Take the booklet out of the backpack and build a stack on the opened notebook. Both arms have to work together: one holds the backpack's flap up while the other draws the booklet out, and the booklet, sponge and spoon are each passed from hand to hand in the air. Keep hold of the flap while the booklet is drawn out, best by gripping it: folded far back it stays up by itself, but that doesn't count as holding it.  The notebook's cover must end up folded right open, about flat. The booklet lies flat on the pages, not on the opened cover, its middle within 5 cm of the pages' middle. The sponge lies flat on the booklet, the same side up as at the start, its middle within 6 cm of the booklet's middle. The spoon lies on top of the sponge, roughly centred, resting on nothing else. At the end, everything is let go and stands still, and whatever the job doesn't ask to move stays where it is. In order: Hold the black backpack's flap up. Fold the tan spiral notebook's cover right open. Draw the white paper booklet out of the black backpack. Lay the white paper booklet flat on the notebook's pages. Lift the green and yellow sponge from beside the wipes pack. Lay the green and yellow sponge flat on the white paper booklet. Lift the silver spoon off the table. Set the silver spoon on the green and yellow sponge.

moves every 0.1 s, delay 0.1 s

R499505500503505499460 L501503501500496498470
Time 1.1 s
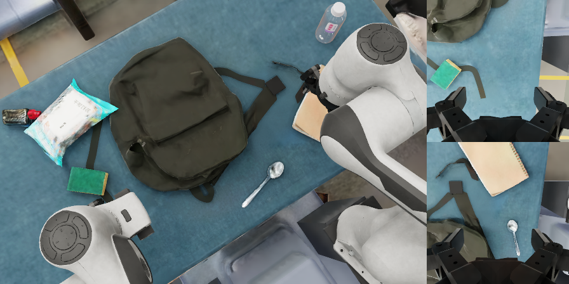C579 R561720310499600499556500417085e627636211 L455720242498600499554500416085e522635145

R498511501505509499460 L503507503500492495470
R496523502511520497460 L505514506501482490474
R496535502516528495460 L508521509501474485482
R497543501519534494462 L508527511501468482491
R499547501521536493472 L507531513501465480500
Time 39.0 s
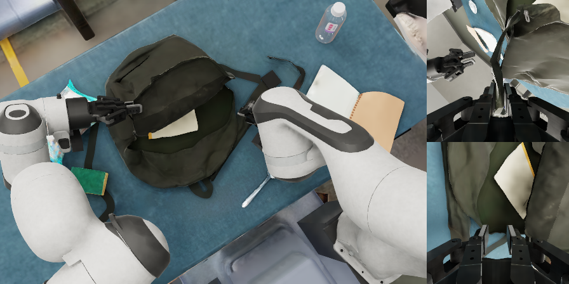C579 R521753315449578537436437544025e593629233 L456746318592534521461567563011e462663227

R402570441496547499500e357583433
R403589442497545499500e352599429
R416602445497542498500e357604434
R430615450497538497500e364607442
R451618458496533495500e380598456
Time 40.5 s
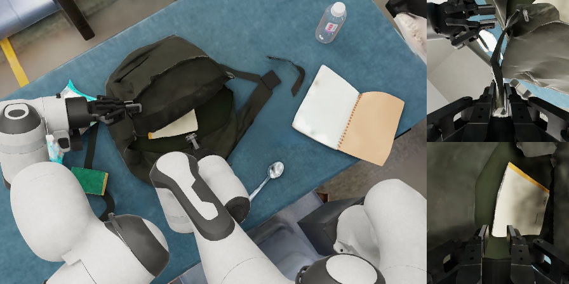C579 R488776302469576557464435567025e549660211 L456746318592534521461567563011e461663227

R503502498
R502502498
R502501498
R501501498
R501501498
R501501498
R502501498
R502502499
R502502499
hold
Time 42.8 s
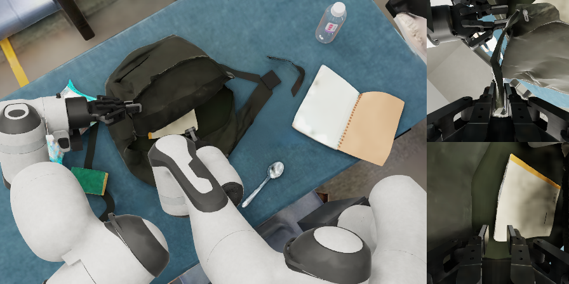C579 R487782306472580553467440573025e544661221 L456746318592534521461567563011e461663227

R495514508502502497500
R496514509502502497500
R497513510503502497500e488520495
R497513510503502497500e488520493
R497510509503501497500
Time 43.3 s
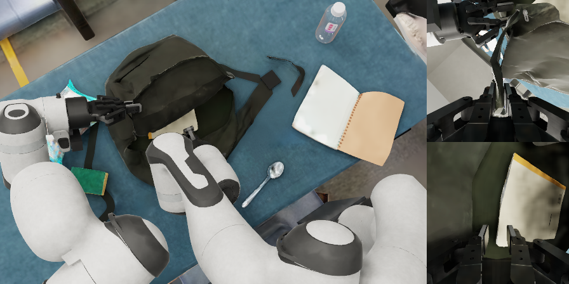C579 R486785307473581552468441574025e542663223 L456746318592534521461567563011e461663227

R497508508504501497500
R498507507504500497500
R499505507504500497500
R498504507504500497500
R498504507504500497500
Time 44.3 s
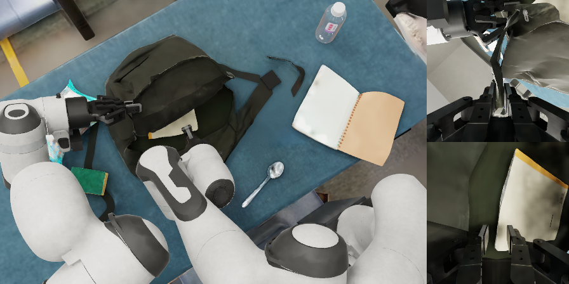C579 R485788309475580555466440572025e539667222 L456746318592534521461567563011e461663227

R501497499
R501497499
R501497499
R501498499
R501498499
R501498499
R501498499
R501498499
R501499499
R500500500
R500503501
R500504502
R499505503
R499505504
R498505507
R497506509
R495506511
R494506514
R493506514
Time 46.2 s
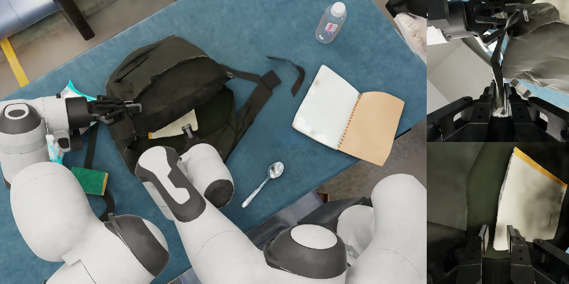C579 R485788310476579556467439572025e539668222 L456746318592534521461567563011e461663227

R493507512
R493508508
R493508505
R493508504
R493508504
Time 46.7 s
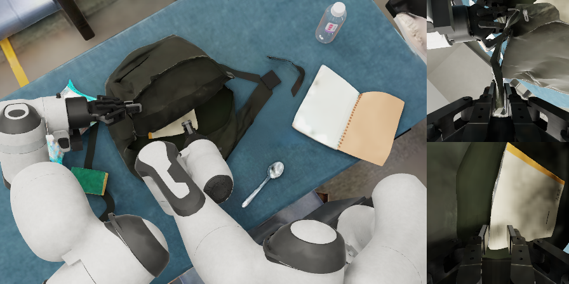C579 R485787313476579556467439572025e538668223 L456746318592534521461567563011e461663227

R494507504
R495506503
R496504502
R498503501
R499502500
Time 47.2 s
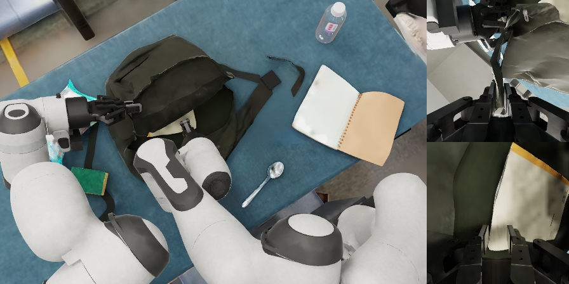C579 R483789314475580555467440573025e537668225 L456746318592534521461567563011e461663227

hold
hold
hold
hold
hold
R500499499500501501475
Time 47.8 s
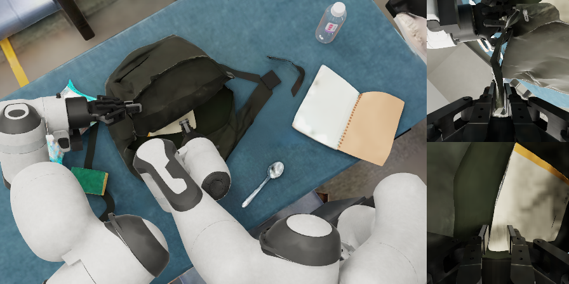C579 R483789314475580555466440572025e537669225 L456746318592534521461567563011e461663227

R500499499500501501475
R501499499500501500478
R501499500500501500488
hold
hold
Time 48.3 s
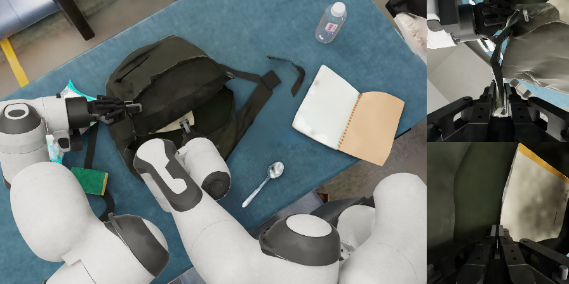C579 R483790314475580555466440572001e537669225 L456746318592534521461567563011e461663227

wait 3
R500498500
R500498500
R500498500
R500498500
R500498500
R501498500
R501498499501500501499
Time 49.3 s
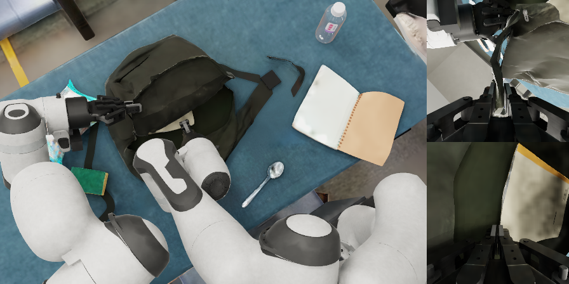C579 R483790314475580555467440572001e537669225 L456746318592534521461567563011e461663227

R502493496503500502499
R503488492506499503499
R506481485507497503499
R508477478508496503499
R508480479506496503499
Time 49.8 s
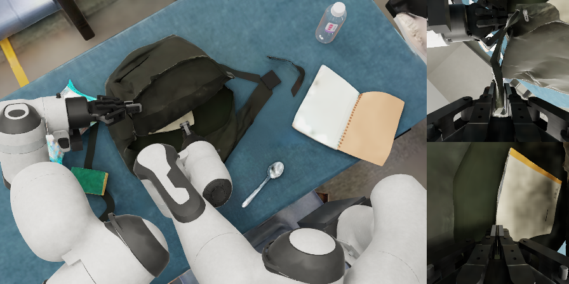C579 R483785312474577559468436570001e539669219 L456746318592534521461567563011e461663227

R508484482504496503499
R507492491502497503499
R506498499
R505501504
R504502505
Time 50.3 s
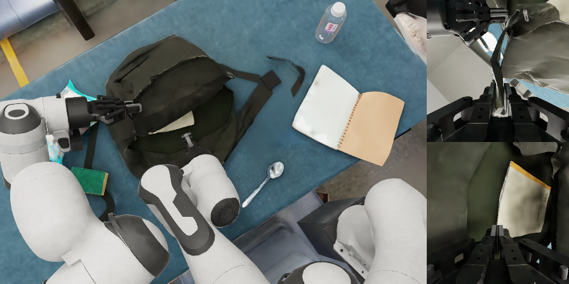C579 R484779305471573561467432565001e544668208 L456746318592534521461567563011e461663227

R504502504
R503503503
R503503501
R502502500
hold
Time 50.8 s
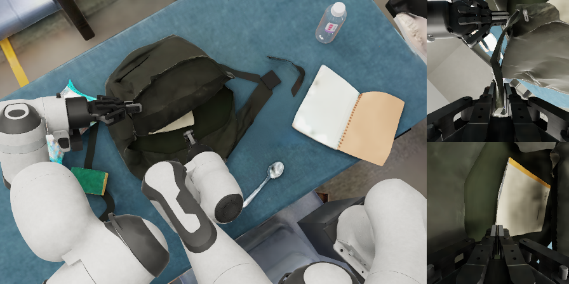C579 R485780307470573561468432566001e544668208 L456746318592534521461567563011e461663227

hold
hold
hold
hold
hold
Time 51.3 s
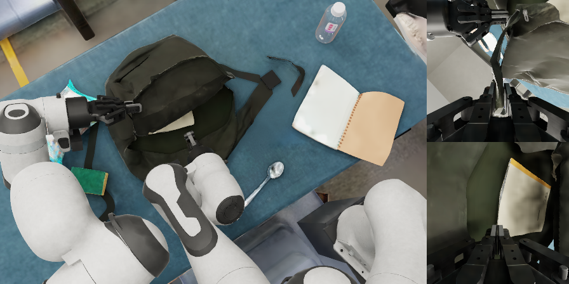C579 R485780306469573561468432565001e544669207 L456746318592534521461567563011e461663227

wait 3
R498503505500499499499
R496505510499498499499
R494511522499496499499
R491517532499494499499e483512519
R491522535499494498499
R492526532499494498499
R493525521499496498499
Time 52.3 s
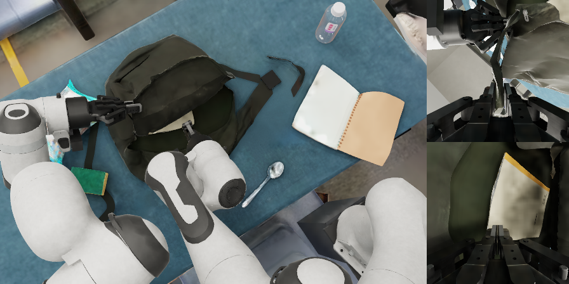C579 R483783314465573559464432564001e541671210 L456746318592534521461567563011e461663227

R493523510499498498499
R495517503
R496512499e495511499
R500507500e498508497
R504505502
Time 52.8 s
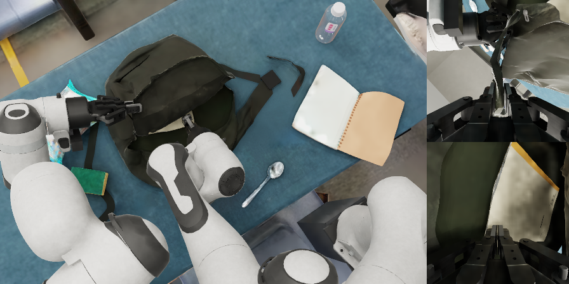C579 R483788319465574558462433563001e537676213 L456746318592534521461567563011e461663227

R509505502
R513504503
R517504504
R519503504
R520503504
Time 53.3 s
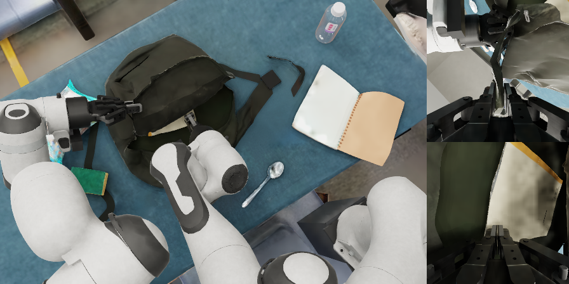C579 R485789320465574557461433563001e538676212 L456746318592534520461567563011e461663227

R520503503
R519503502
R518503501
R515501500
R511499499e504502490
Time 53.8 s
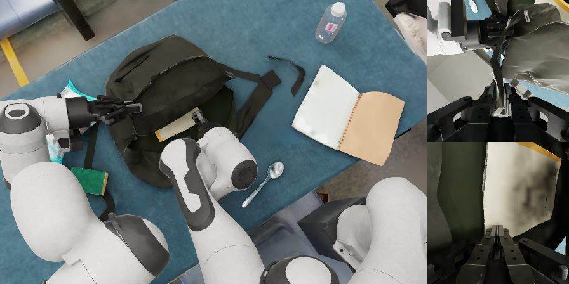C579 R491789322465575557461433564001e538676210 L456746318592534520461567563011e461663227

R508493494e507497488
R506487490501499500499
R505483480501497501499
R505481472501496501499
R505484470501497501499
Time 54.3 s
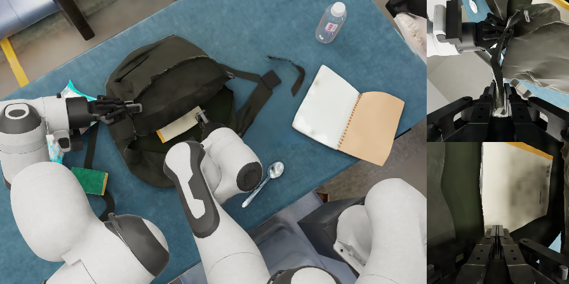C579 R493785321464573558461432562001e541676206 L456746318592534520461567563011e461663227

R505487471
R506493480
R506496488
R507497495
R506498497
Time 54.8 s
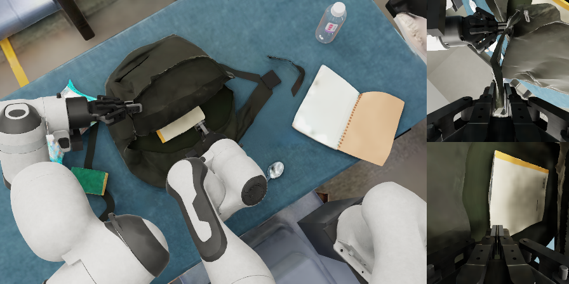C579 R492782314462572558459431559001e546675199 L456746318592534520461567563011e461663227

R506498497
R505499496
R504499496
R503499497
R502499497
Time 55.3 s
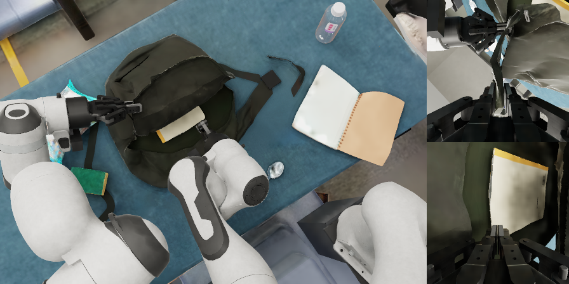C579 R493781313462572558461431561001e546673200 L456746318592534520461567563011e461663227

hold
hold
hold
R500502501
R500502502
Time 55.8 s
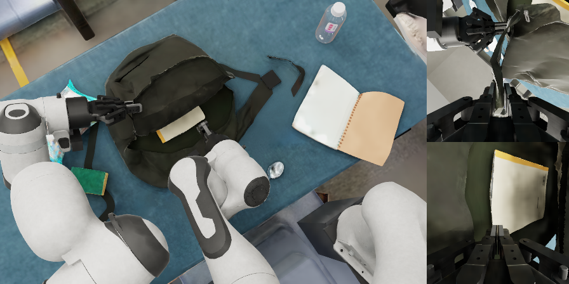C579 R494781312462573557460431561001e547671200 L456746318592534520461567563011e461663227

R500502502
R500502502
R500502501
R499502501
R499502501
hold
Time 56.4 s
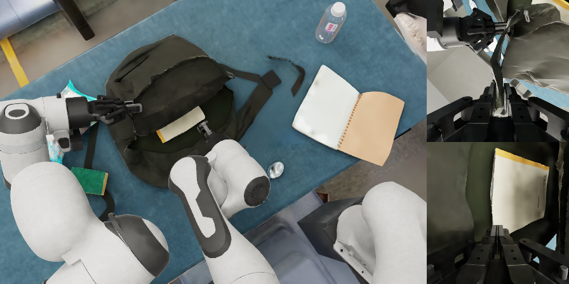C579 R494781313463573557460431561001e547671201 L456746318592534520461567563011e461663227

hold
R498500501
R498500501
R496502501501498501524
R494504502501498501524
R492508503501497501521
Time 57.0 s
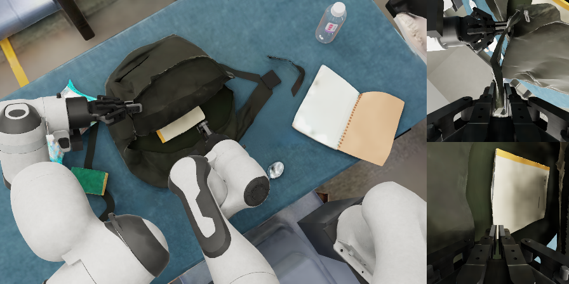C579 R494781313463573557460431561009e546672201 L456746318592534520461567563011e461663227

R490510503501497501512
R490511504501497501500
R492509504
R493509504
R493509504
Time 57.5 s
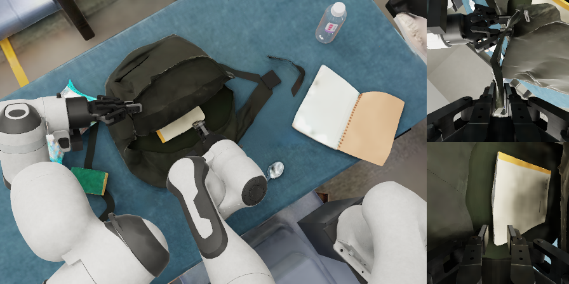C579 R492784313461572557459431559025e545675200 L456746318592534520461567563011e461663227

R493511504500498500500
R494511504
R494510503e495515496
R495508502e497513495
R496507501
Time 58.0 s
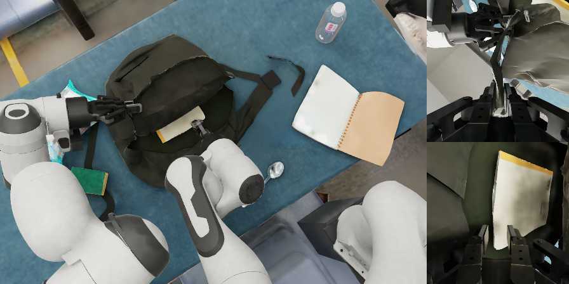C579 R491786314461572558458431559025e543677200 L456746318592534520461567563011e461663227

R497506500
R498505500
R498504500
R498504500
R498504500
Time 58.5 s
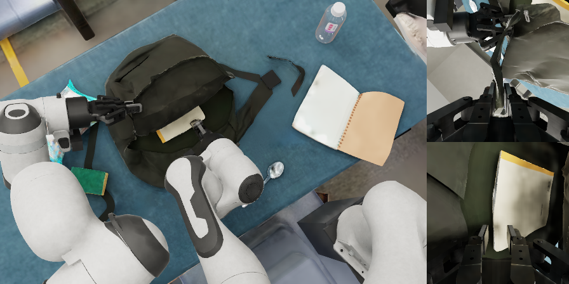C579 R490787315461572558458430558025e543679200 L456746318592534521461567563011e461663227

R499503499
hold
hold
R500499498
R500499498
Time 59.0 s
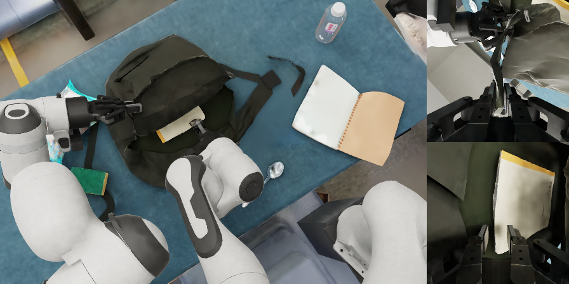C579 R490788315460572557458431559025e543680199 L456746318592534521461567563011e461663227

R500499498
R500499498
R500499498
R500499498
R500499498
R500499498e501496502 Le500500500
R500500499
R500501500
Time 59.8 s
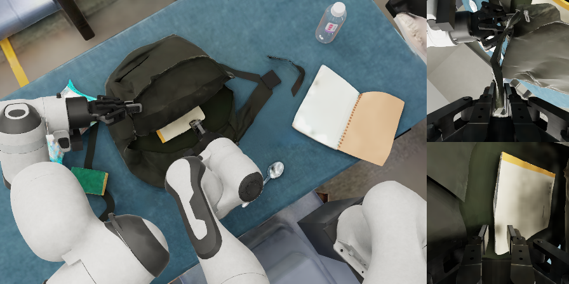C579 R490788315460572557458431558025e543680199 L456746318592534521461567563011e461663227

R500503501
R500503501e498498504 Le500500500
R500505501
R499505502
R498506503
R497506506
R495506508
R494505510e492506508
R494505510e492502511 Le500500500
R494504512
R494504512
R495504512e492499515 Le500500500
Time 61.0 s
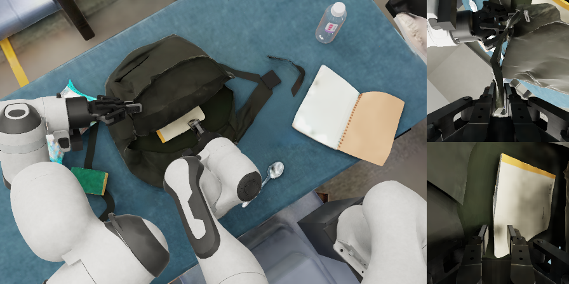C579 R488788315460572557458431558025e542681200 L456746318592534521461567563011e461663227

R496504511
R498503510
R498503510
R499502509
R499502509
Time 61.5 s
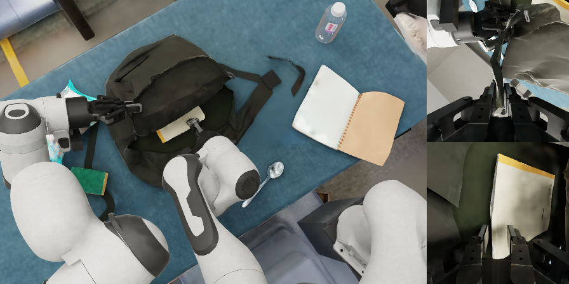C579 R487789316460572556459431559025e541681201 L456746318592534521461567563011e461663227

R499502508
R500501507
R501500504
R502499501
R502499498
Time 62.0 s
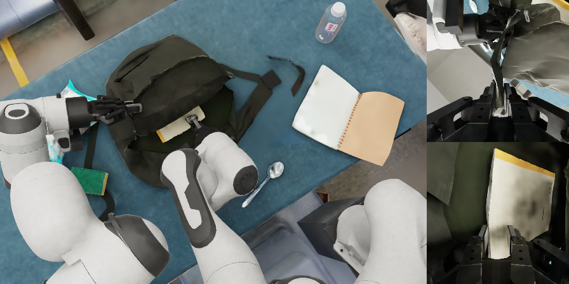C579 R487789319460572557458431558025e539681204 L456746318592534521461567563011e461663227

R502499497
R502499497
R502499497
R502500497
R502500497
